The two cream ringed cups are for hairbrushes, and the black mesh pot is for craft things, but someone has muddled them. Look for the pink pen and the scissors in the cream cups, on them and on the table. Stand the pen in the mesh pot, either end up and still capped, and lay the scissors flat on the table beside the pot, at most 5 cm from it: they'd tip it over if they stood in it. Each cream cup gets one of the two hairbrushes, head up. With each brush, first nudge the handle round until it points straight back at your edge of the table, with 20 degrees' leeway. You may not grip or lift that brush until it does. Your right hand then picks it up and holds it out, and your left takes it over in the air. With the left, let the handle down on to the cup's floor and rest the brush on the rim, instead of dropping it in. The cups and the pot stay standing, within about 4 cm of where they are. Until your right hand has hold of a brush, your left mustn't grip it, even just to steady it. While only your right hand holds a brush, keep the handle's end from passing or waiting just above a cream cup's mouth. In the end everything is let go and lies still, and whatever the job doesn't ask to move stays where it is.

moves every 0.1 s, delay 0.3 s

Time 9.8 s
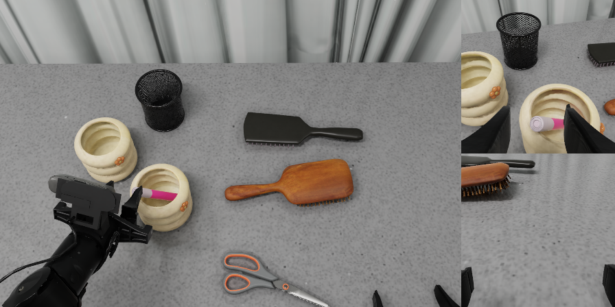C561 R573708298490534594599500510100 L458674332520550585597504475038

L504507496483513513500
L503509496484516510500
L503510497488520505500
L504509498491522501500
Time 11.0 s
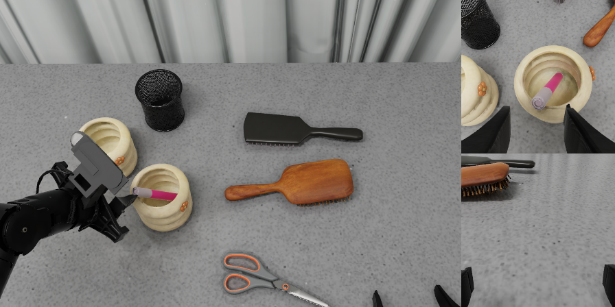C561 R573708298490534594599500510100 L456675331540573555568517428038

L505502501500504492500
L507502500498501493500
L508503499497500493500
L508503499496499493500
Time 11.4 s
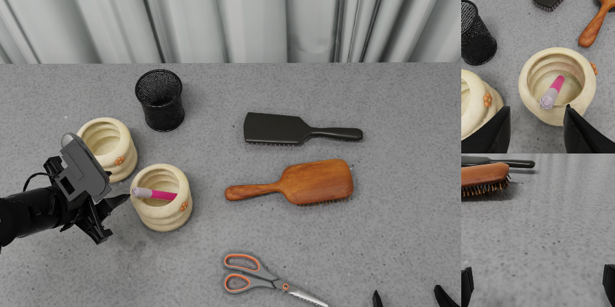C561 R573708298490534594599500510100 L454675332547569554560520422038

L507503499496499493500
L506502500497499493500
L505500500498499495500
L503500500499500497500
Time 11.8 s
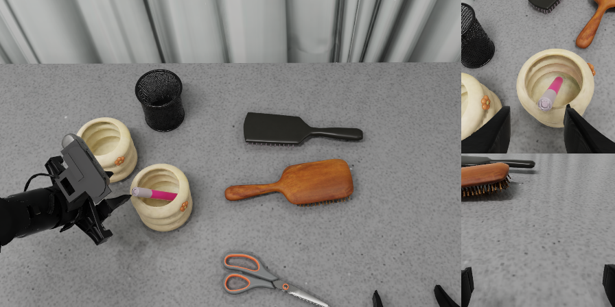C561 R573708298490534594599500510100 L455676331549569554559519422038

hold
hold
hold
hold
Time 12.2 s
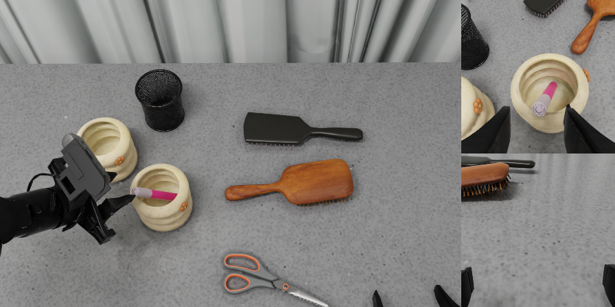C561 R573708298490534594599500510100 L456676331552567553561514422038

L504508503498499502500
L507516507496498504500
L508520510496498504500
L507519511498497504500
L505515510500498503500
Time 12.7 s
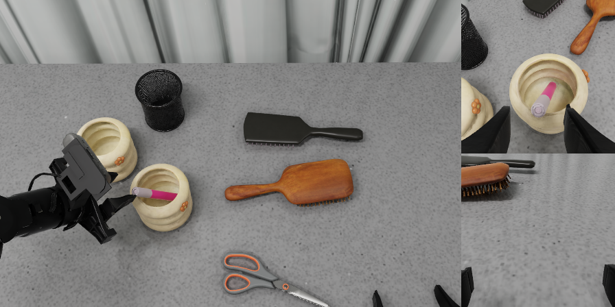C561 R573708298490534594599500510100 L457678332551569551561513422038

L504511508501498503500
L503507507501498503500
L502505506501498502500
L501505506
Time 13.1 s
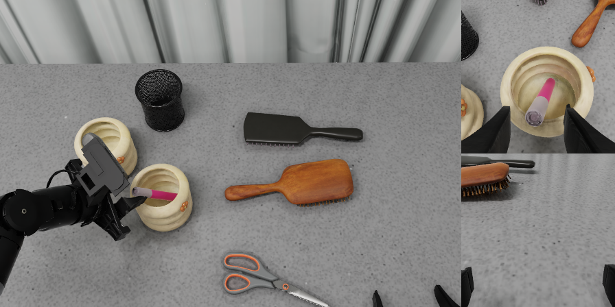C561 R573708298490534594599500510100 L459684334549572549561511422038

L501505506502499502500
L502505506503499502500
L502504505503500502500
L500501504503500501500
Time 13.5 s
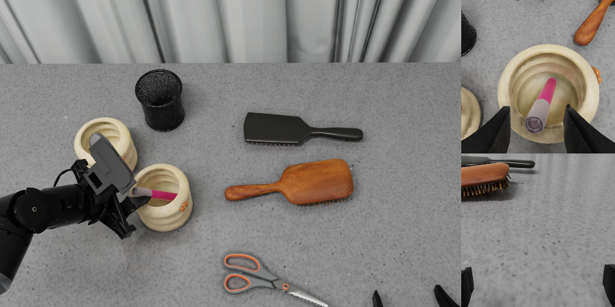C561 R573708298490534594599500510100 L460687335547574548562511422038

L500498503503500501500
L500496502503500501500
L499496502503499501500
L499496502503499501500
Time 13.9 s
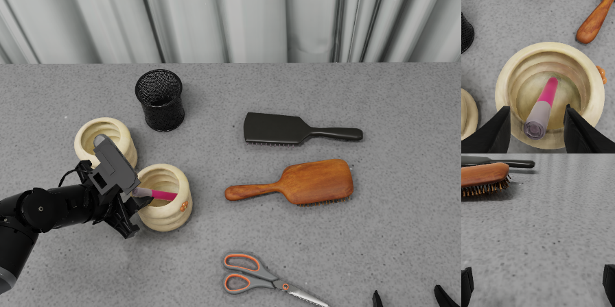C561 R573708298490534594599500510100 L461689336547574548562511422038

L499497502
L499497501
L499497500
L499498499
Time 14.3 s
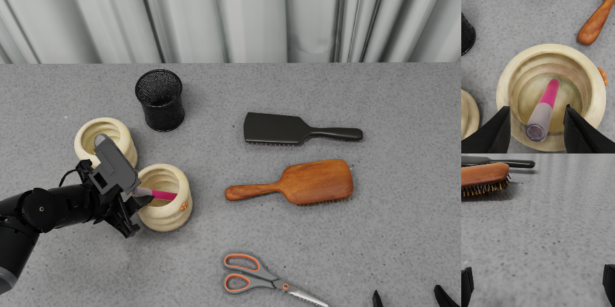C561 R573708298490534594599500510100 L461689337547573549562512423038

L500497499
L500498500
hold
hold
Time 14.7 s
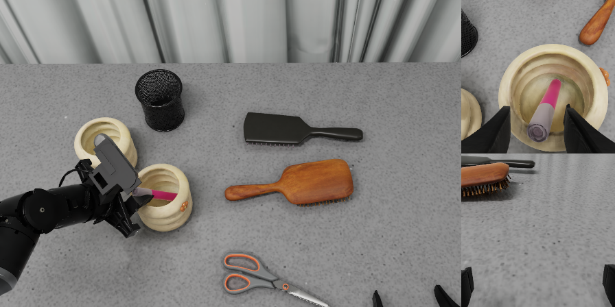C561 R573708298490534594599500510100 L461688337546573550562513423038

hold
L502501497500500500495
L504502493500500500495
L507503490500500500493
L508503490
L507503492
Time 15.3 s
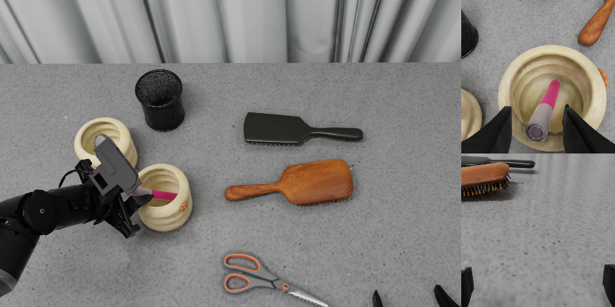C561 R573708298490534594599500510100 L461688336546573550562513423034

L506503494
L506503495
L506503496
L507503496
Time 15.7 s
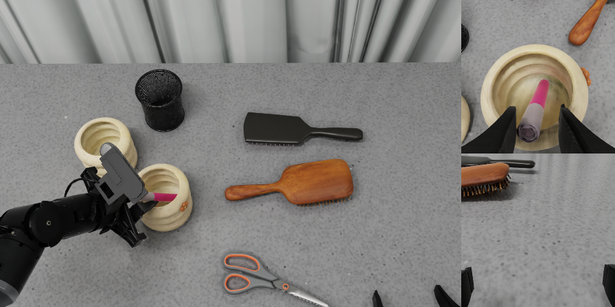C561 R573708298490534594599500510100 L464689333547573550562513423030

L504502498
L502502499
hold
hold
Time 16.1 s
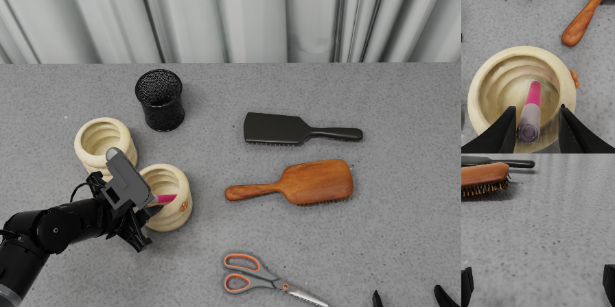C561 R573708298490534594599500510100 L466689331547573550562513423030

hold
hold
hold
hold
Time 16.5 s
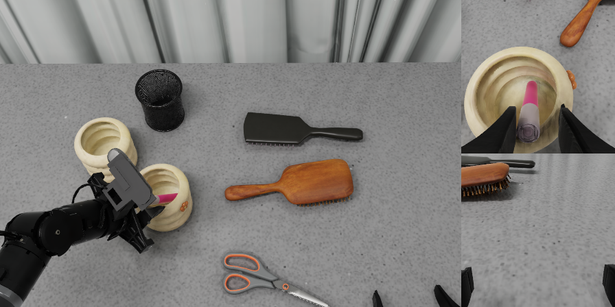C561 R573708298490534594599500510100 L466689331547573550562513423030

hold
hold
L500500501500500500470
L500500501500500500470
L500500500500501500485
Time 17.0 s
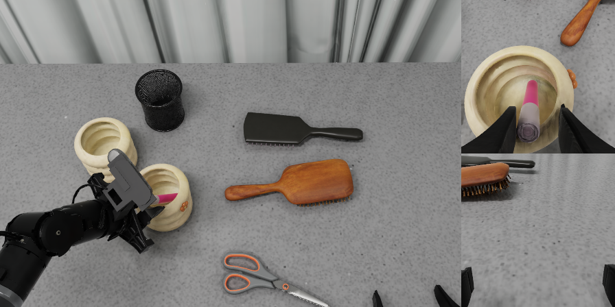C561 R573708298490534594599500510100 L466689331546573550562513423030

L500501500500501500485
L500501500500501500485
L498496499
L495490497
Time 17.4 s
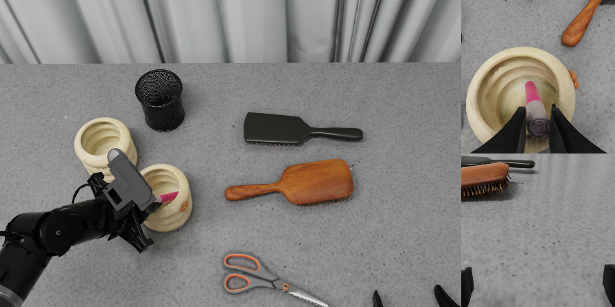C561 R573708298490534594599500510100 L466689331546573551562514423016

L493481495
L491472493
L489461492
L488455492501499500490
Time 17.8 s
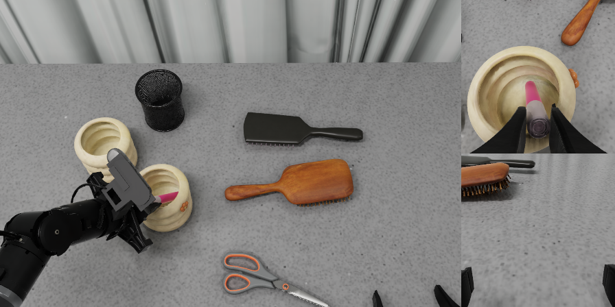C561 R573708298490534594599500510100 L465688331546573550562514422016

L488450491
L489447491501499500490
L490447499501496499490
L490448507501494499490
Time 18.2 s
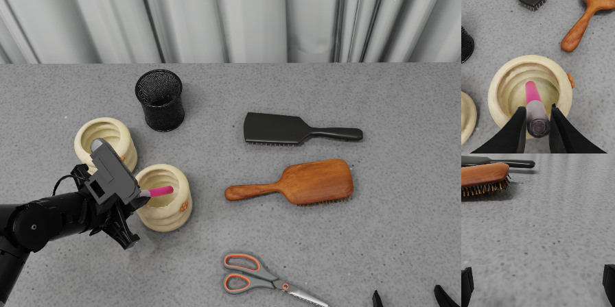C561 R573708298490534594599500510100 L462675329547572551562514423016

L492455525500489497490
L494464540499486497490
L495477548498484496490
L496486548497484496490
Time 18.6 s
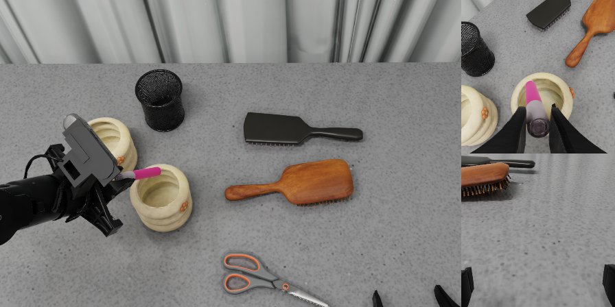C561 R573708298490534594599500510100 L460656330545570555566516426016

L497491543498485497490
L498495542498486497490
L498498543499486497490
L498499542500486496490
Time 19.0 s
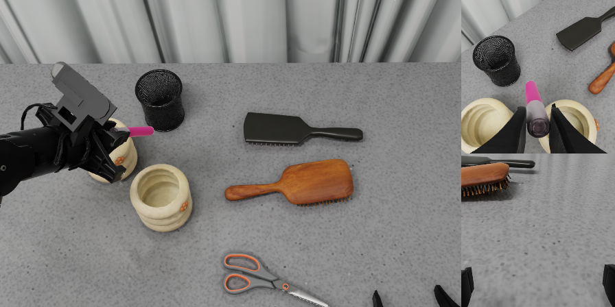C561 R573708298490534594599500510100 L458651346538571560578510439016

L498501540501487496490
L498500536503488496490
L498496532505489497490
L498493527506490497490
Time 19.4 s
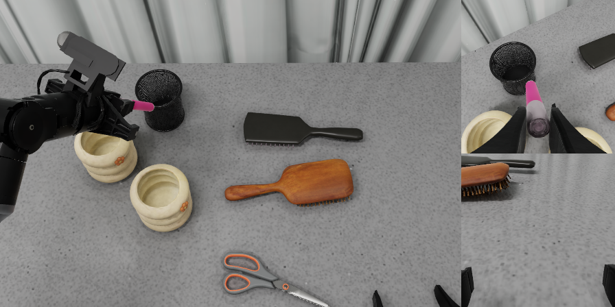C561 R573708298490534594599500510100 L458655360532573561587504450016

L498488518507493498490
L498487514507494498490
L498485512508495499490
L497485512508495499490
